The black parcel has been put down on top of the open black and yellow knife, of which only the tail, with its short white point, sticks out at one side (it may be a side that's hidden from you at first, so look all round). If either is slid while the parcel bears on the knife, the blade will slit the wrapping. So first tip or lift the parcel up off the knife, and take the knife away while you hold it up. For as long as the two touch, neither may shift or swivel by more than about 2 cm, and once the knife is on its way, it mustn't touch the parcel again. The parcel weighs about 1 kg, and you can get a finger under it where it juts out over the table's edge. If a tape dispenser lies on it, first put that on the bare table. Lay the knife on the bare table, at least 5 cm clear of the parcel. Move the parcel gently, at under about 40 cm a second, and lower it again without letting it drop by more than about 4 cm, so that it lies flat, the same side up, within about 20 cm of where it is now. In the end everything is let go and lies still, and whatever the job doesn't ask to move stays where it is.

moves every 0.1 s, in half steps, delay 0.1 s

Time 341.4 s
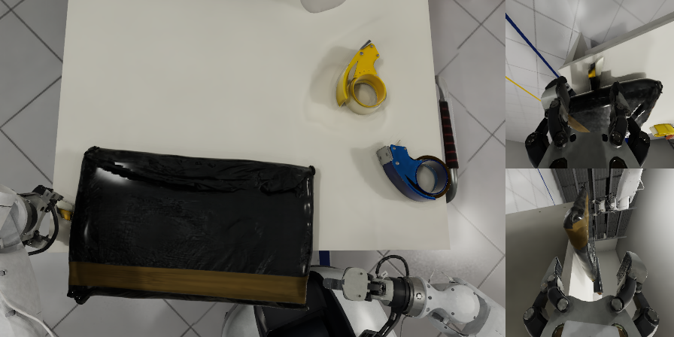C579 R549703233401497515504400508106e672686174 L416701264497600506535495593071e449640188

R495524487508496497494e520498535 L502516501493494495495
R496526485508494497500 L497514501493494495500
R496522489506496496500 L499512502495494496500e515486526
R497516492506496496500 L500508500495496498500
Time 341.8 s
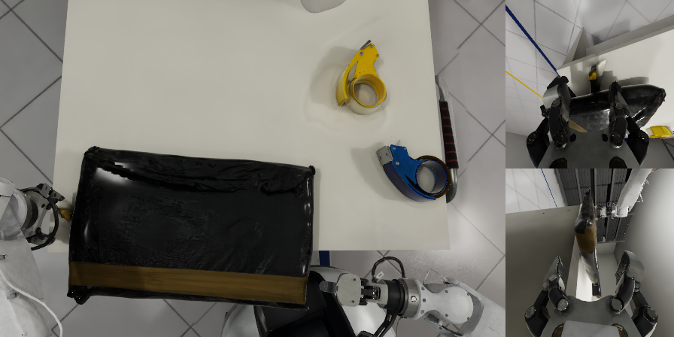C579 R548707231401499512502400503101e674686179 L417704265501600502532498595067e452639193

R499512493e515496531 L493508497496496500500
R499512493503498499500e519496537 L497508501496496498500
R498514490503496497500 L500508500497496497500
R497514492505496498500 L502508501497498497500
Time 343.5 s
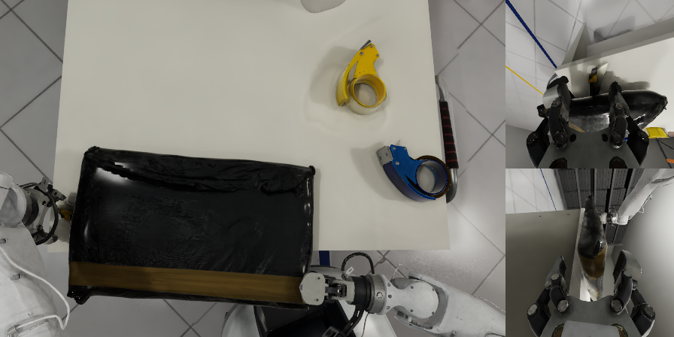C579 R531709231400497509503400500091e666695192 L416707265504600498528501596067e456638199

R486498502502500501460e492506514
R500502500500500500460e504498511
R501502498500500500460
R500498500500500500460
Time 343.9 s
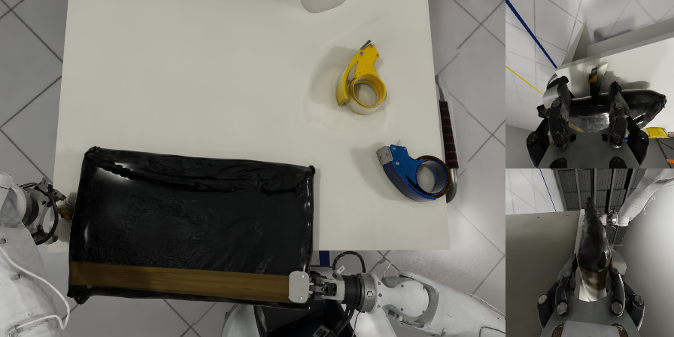C579 R528709232400497509503400499047e663698194 L416707265504600498528501596067e456638199

R500496500500500500460
R500496500500500500460
R500496500502500501460
R499490502496500500490
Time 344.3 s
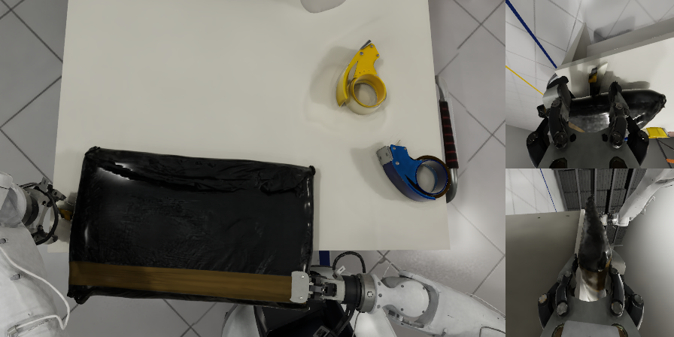C579 R528709232400497509503400499046e663697195 L416707265504600498528501596067e456638199

R499482502492500499490
R500472504487500499490e512494527
R501466507486500498490e516492533
R500462509483500499490
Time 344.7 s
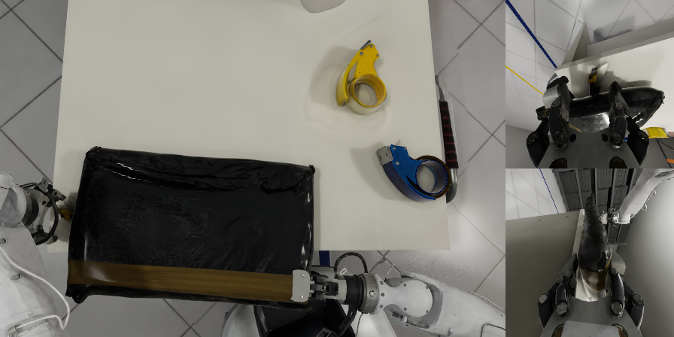C579 R528706232400499509502400507045e664697196 L416707265504600498528501596067e456638199

R500458511480500500490
R503456512479500502490
R506460511482500501490
R510466511484500502490e511494509
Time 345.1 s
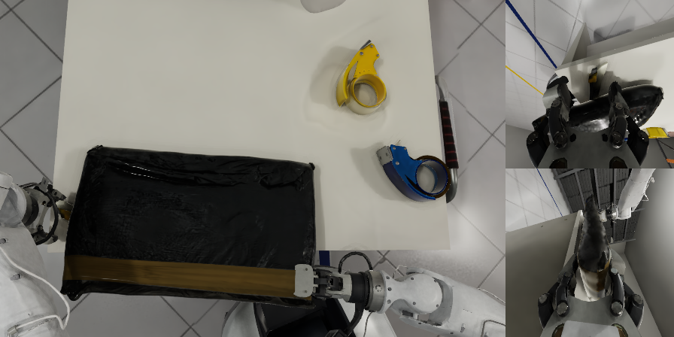C579 R528698234400501509501402521045e666696199 L416707265504600498528501596067e456638199

R515470511486500502490e514490508
R514478508490500502490
R513484506493500501490
R507490503
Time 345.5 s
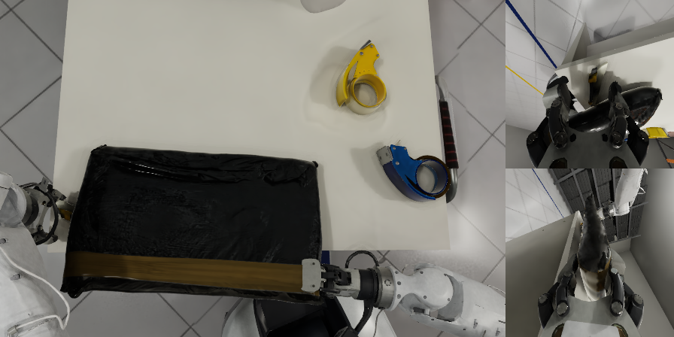C579 R530693236400501509502404529045e667695200 L416707265504600498528501596067e456638199

R502496501
hold
hold
L501504503
L503508508
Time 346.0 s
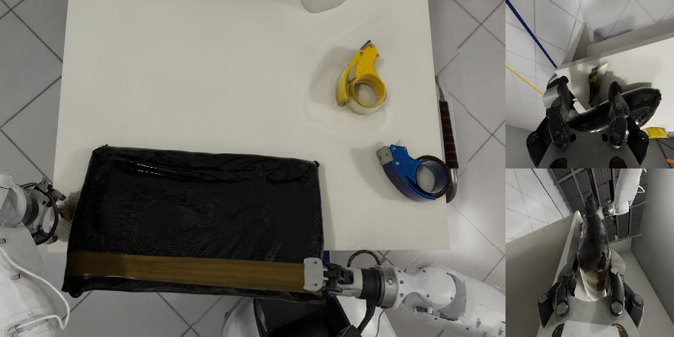C579 R531693236400501509502405530045e668695200 L416707265504600498528501596067e457638200

L504510511499502502500
L506510507
L502510505501502503495
L502512505
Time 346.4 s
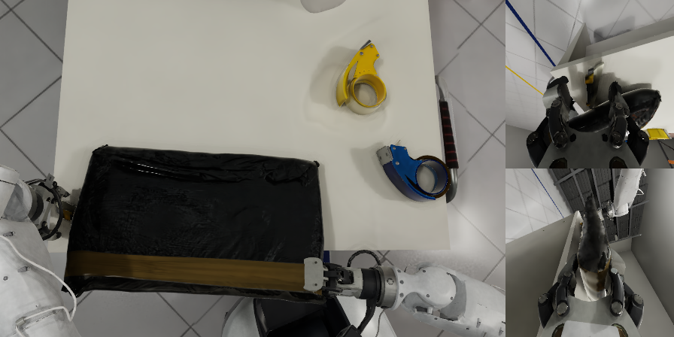C579 R531693236400501509502405530045e668695200 L417708267503600498529501596066e458638202

L504512506
L504508506
L504508506500502500500
L502512505
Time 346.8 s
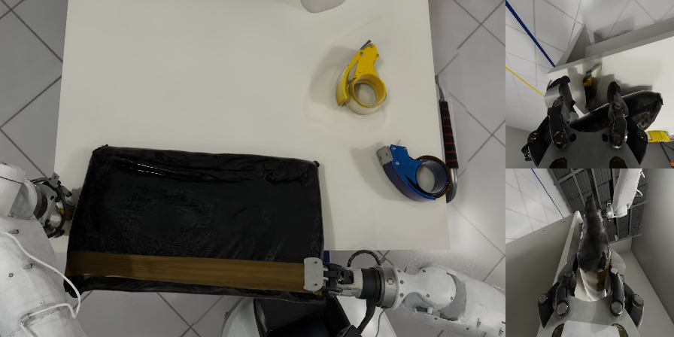C579 R531693236400501509502405531045e668695200 L418710268502600498530501595062e459639203

L504512506
L502514505
L502514505502502501500
L503512503e502496501
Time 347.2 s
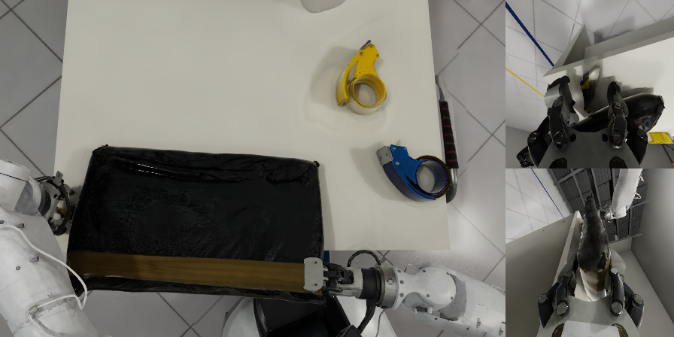C579 R531693236400501509502405531045e668695200 L418712269502600498531501595062e462640205

L500512500500500500494e503496503
L488510493496502505494
L495510498
L500512500
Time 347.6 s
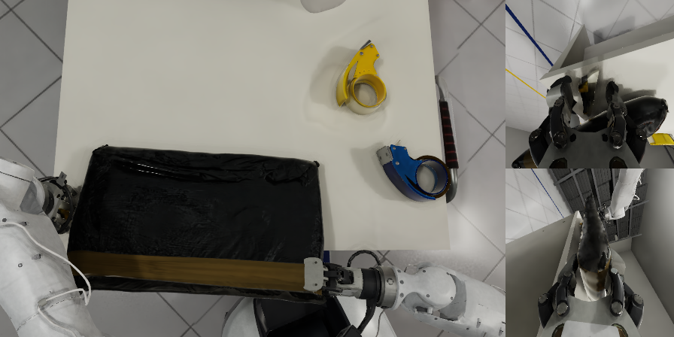C579 R531693236400501509502405531045e668695200 L419714269502600498532501595057e463640206

L500514500
L500514500
L500512500e502504501
L500500500
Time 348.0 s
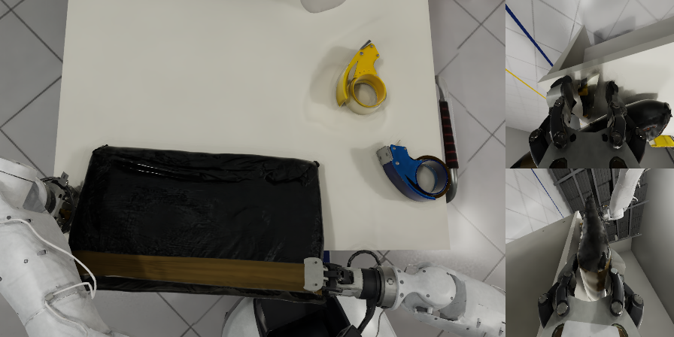C579 R531693236400501509502405531045e668695200 L418716269502600498531501595057e465641208

hold
hold
hold
L500496500500500500460
